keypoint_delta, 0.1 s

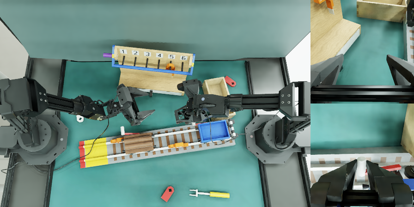R 168 960 269, 9 100 2, 99 -9 14, 12. L -11 934 331, 89 34 31, 35 -5 -94, 69. Camera 1035, 1 94 33, 100 -1 0

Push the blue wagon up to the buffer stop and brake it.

R479515495553495506527491502 L500500500
